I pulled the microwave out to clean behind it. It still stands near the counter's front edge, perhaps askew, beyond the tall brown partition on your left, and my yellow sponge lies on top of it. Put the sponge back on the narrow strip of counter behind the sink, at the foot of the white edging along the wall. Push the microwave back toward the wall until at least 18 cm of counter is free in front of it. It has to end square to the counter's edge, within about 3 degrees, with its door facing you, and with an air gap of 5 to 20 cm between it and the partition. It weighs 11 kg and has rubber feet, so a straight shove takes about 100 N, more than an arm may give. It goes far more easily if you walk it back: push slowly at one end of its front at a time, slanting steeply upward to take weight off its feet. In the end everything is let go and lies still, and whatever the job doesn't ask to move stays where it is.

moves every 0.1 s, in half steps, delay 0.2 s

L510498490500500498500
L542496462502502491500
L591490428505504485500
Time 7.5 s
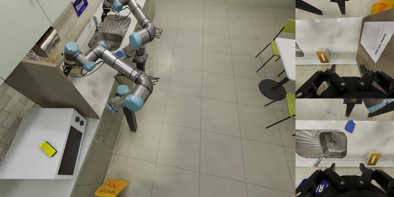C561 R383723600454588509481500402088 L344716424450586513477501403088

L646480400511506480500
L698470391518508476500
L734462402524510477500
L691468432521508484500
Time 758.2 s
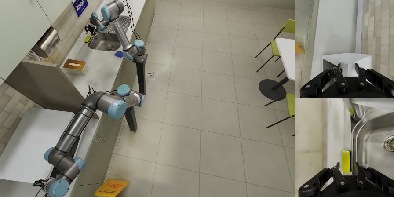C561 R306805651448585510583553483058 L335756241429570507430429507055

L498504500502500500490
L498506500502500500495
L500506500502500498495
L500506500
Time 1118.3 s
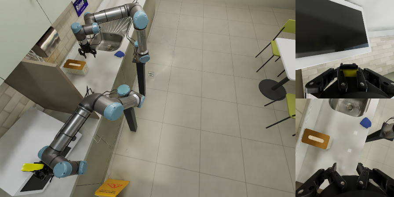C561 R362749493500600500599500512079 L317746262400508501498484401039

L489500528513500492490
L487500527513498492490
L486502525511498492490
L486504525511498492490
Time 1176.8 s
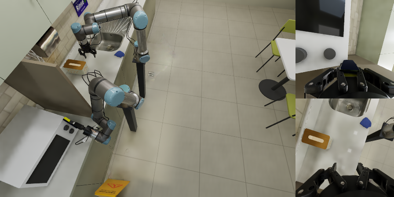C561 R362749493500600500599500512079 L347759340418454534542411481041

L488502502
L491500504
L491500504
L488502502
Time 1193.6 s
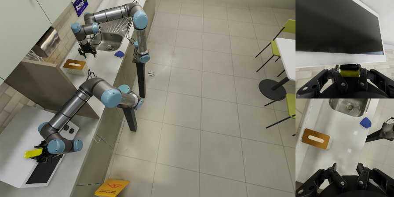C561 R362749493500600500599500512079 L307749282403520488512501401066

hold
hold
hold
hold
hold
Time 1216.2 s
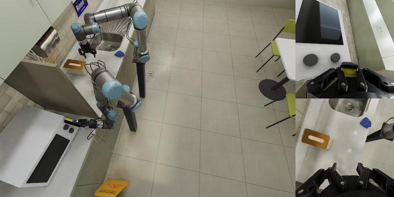C561 R362749493500600500599500512079 L348766341411454492546411503036

L488494510
L486496511
L485496509
L487494508
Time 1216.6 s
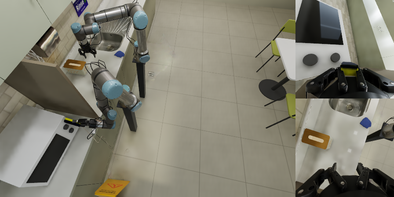C561 R362749493500600500599500512079 L348766341411454492546411503036

L485494509
L485494509500504500490
L489496508
L489496508
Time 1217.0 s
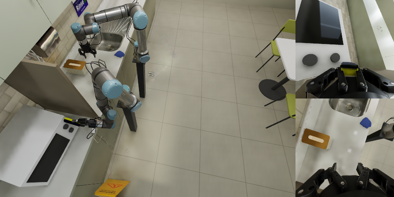C561 R362749493500600500599500512079 L347765342411454492546411503036

L489498506
L489496506
L489496506
L489496504
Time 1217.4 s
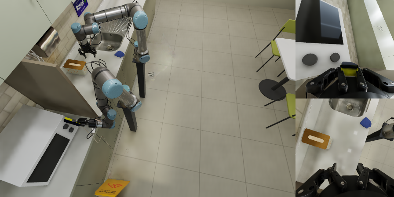C561 R362749493500600500599500512079 L347765342411455492545411502036

L489496504
L491496504
L491496504
L490498502
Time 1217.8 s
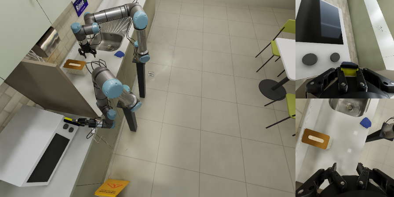C561 R362749493500600500599500512079 L347765342411455493545411502036

L490498502
L491498504
L491498504
L490498502
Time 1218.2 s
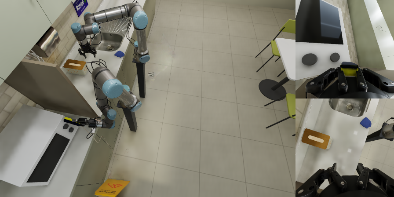C561 R362749493500600500599500512079 L347765342411454493546411502036

L490500502
L491498504
L491498504
L490500502
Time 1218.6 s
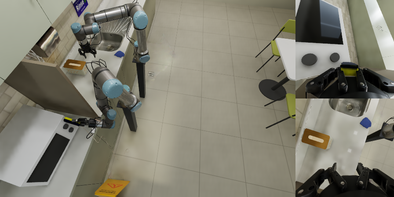C561 R362749493500600500599500512079 L347765342411454493546411502036

L490500502
L492500503
L492500503
L491500504
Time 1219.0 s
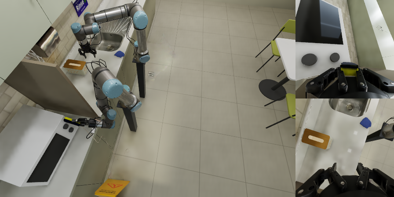C561 R362749493500600500599500512079 L347765342411454493546411502037

L490500502
L492500503
L492500503
L491500504
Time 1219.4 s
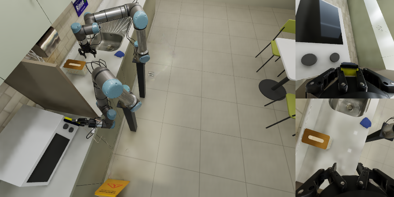C561 R362749493500600500599500512079 L347765342411454493546411503037

L490500502
L492500503
L492500503
L492500503
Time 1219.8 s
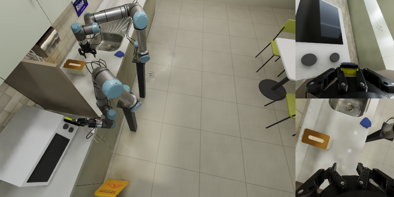C561 R362749493500600500599500512079 L347765342411454493546411503037

L491500504
L489498506
L489498508
L487496508
L486496511
L486494511
L484494511
L484496511
L486494511498504500490
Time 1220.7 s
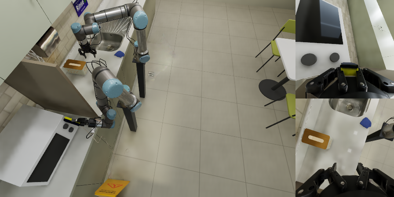C561 R362749493500600500599500512079 L346765343411454493546411502037

L484494511
L484494513
L482494513
L484492511
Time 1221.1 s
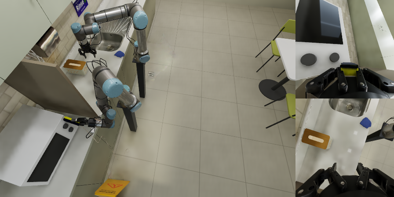C561 R362749493500600500599500512079 L346765343411455493545411502037

L482492511
L480492512
L480492512
L484492511500504500490
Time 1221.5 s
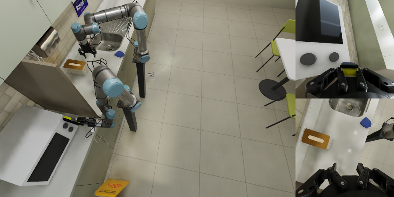C561 R362749493500600500599500512079 L345764344411455494545411502037

L482492511
L480494512
L480494512
L483494509
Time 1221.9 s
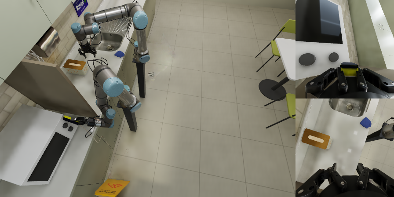C561 R362749493500600500599500512079 L345764345411455494545411502037

L482494511
L479494510
L500500500
hold
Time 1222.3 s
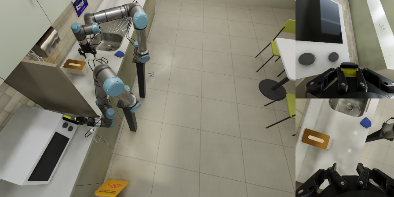C561 R362749493500600500599500512079 L345763345411455495545411501037

L502502498
L504502499
L511504492
L511504492
L509504492
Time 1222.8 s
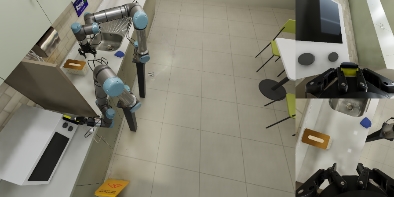C561 R362749493500600500599500512079 L345763345411455495545411501037

L507504495
L504502497
hold
hold
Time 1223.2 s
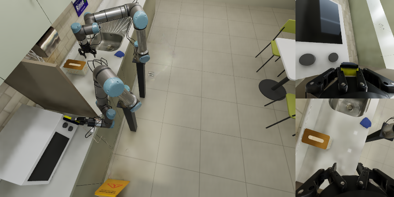C561 R362749493500600500599500512079 L346763345411455495545411501037

hold
L506502497
L509502496
L509500496
L511500496
L511500496
L511500496
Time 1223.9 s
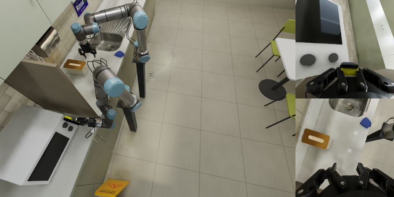C561 R362749493500600500599500512079 L346764344411455495545411501037

L510504498
L508506499
L506508499
L506508499
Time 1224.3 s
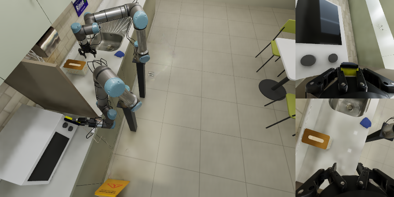C561 R362749493500600500599500512079 L348764343411455495545411501037

L504508499
L502508500
L502508500
L502508500
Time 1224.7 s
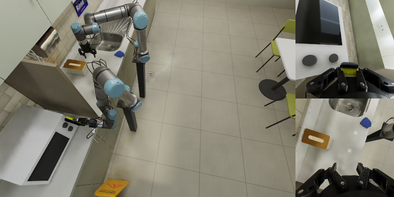C561 R362749493500600500599500512079 L348764343411455495545411501037

L502510500
L502508502
L502508502
L500508502
